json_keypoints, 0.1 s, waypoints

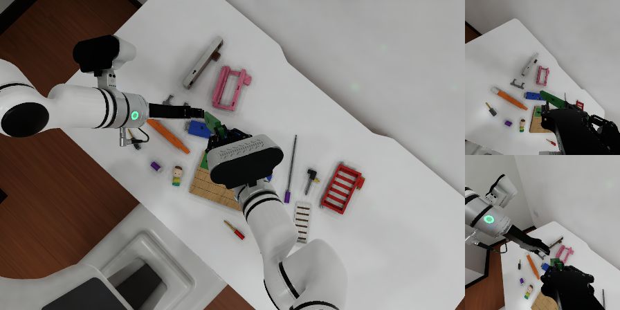R 393 85 251, 27 69 -67, 88 -46 -11, 12. L 377 164 224, 45 -22 -86, 54 -71 46, 49. Camera 319 -14 843, 9 9 -99, 68 -73 0
{"right": {"points": [360.2, 2.3, 331.0, 379.1, 92.4, 252.3, 407.2, 77.8, 248.8]}, "left": {"points": [322.3, 191.0, 327.2, 395.3, 140.1, 239.6, 358.3, 188.7, 207.7]}}

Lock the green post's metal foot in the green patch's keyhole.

{"right": {"points": [363.0, 7.9, 340.9, 378.1, 88.8, 253.0, 396.9, 81.8, 252.1]}, "left": {"points": [319.4, 215.7, 318.1, 385.4, 158.3, 228.8, 355.5, 213.3, 198.5]}}
